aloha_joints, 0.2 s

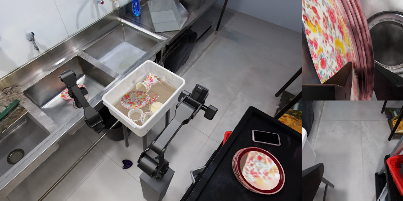R joints 0 69 74 -45 0 0, 350 -234 284, 76 -1 -65, -1 -100 0, 86. L joints 75 137 51 32 0 94, 115 648 -138, 16 57 -80, -28 -75 -59, 14. Camera -224 -353 1062, 46 34 -82, 60 -80 0
[1.303, 2.391, 0.892, 0.565, 0.004, 1.645, 0.17, -0.008, 1.211, 1.288, -0.782, 0.002, 0.001, 1.00]

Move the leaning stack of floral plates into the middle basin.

[1.305, 2.445, 0.904, 0.586, 0.009, 1.645, 0.00, -0.008, 1.211, 1.288, -0.782, 0.002, 0.001, 1.00]
